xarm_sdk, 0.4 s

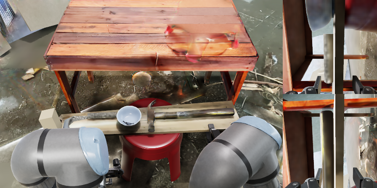R 529 -249 300, 100 5 0, 0 0 -100, 55. L 504 207 300, 100 9 0, 0 0 -100, 53. Camera -2 15 1119, 66 2 -75, 1 -100 -1
right.set_servo_cartesian([528.6, -248.9, 299.5, -89.8, 0.0, -87.0])
right.set_gripper_position(534)
left.set_servo_cartesian([504.4, 206.6, 300.1, -90.1, 0.0, -84.8])
left.set_gripper_position(518)

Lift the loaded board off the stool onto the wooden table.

right.set_servo_cartesian([536.8, -248.3, 298.3, -89.8, 0.0, -87.0])
right.set_gripper_position(364)
left.set_servo_cartesian([512.9, 208.4, 298.8, -90.1, 0.0, -84.9])
left.set_gripper_position(365)
